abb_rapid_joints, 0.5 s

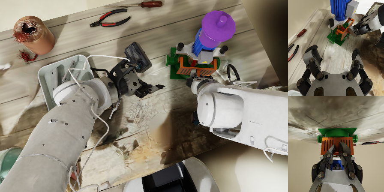R joints 62 -92 -64 -110 -56 -35 17, 473 -146 78, 52 -21 -83, 36 93 0, 11. L joints -41 -81 74 -83 -17 -34 39, 521 -2 129, 23 -88 -41, -97 -25 0, 101. Camera 344 107 703, 19 -11 -98, -31 -95 4
T_ROB_R: MoveAbsJ [61.7,-91.8,-63.6,-110.2,-55.8,-34.8,17.1], vmax, fine, tool0;
T_ROB_R: g_MoveTo 11.5;
T_ROB_L: MoveAbsJ [-41.0,-80.7,74.2,-83.2,-16.8,-33.7,39.1], vmax, fine, tool0;
T_ROB_L: g_MoveTo 100.8;

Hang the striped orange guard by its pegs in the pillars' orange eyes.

T_ROB_R: MoveAbsJ [61.5,-92.0,-63.6,-109.8,-55.9,-35.2,16.9], vmax, fine, tool0;
T_ROB_R: g_MoveTo 30.1;
T_ROB_L: g_MoveTo 102.2;
